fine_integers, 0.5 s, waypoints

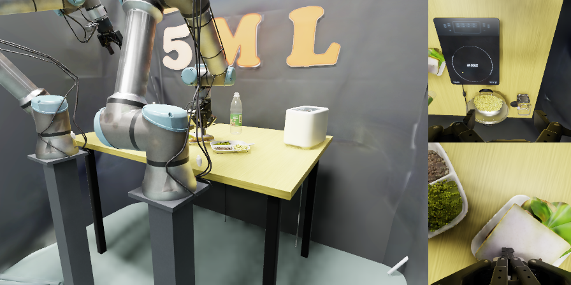R 509 -66 45, 0 0 -100, -24 97 0, 3. L 381 361 424, 49 -2 -87, -1 100 -3, 88. Camera -479 -763 311, 81 52 -25, 54 -84 0
50887,-6581,4464,-3861,31173,-21,263,38077,36082,42444,-197,26337,-340,8756

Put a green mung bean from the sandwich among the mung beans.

50361,-7973,8178,-4037,31133,-45,0,38077,36082,42444,-197,26337,-340,8760
